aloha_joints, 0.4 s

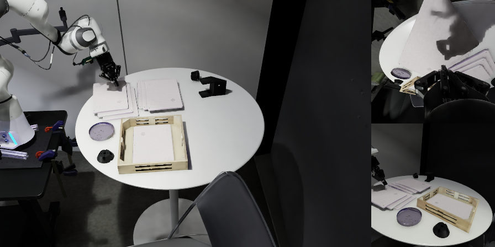R joints 4 -1 27 -139 -42 140 104, 474 203 80, 36 -30 -88, 65 76 0, 2. Camera 828 -1202 1006, 0 76 -65, 100 0 0
[0.078, -0.022, 0.470, -2.426, -0.727, 2.441, 1.815, 0.02]

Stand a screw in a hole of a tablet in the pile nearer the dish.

[0.212, 0.150, 0.560, -2.224, -1.028, 2.089, 2.191, 0.02]
